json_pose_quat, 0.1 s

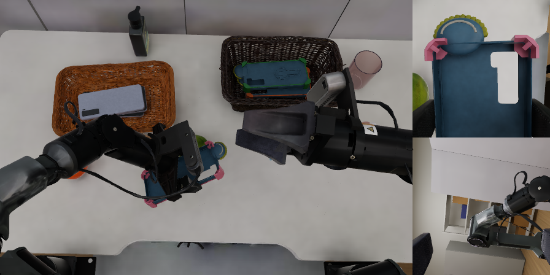R 175 -53 474, 12 99 2, 18 0 -98, 99. L 211 29 164, -2 -62 -79, -94 -26 23, 80. Camera 3 1 907, 35 0 -94, 2 -100 1
{"right": {"position": [0.175, -0.053, 0.474], "rotation": [0.705, -0.701, -0.021, -0.106], "gripper": 0.099}, "left": {"position": [0.211, 0.029, 0.164], "rotation": [0.274, 0.772, -0.545, 0.179], "gripper": 0.080}}

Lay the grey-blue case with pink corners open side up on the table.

{"right": {"position": [0.175, -0.053, 0.475], "gripper": 0.100}, "left": {"position": [0.202, 0.047, 0.126], "rotation": [0.216, 0.731, -0.628, 0.159], "gripper": 0.039}}
